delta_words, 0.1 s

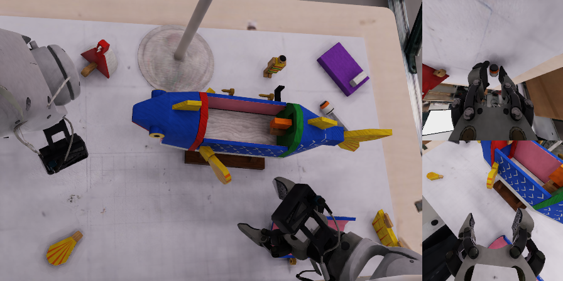R 292 763 128, -63 55 54, 64 -3 77, 89. L -95 833 287, -13 97 22, -85 0 -52, 19. Camera 852, 26 92 28, 96 -27 0

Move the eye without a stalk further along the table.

R right 0 tipaway 0 open 1 L down 5 near 2 tipaway 0 close 19
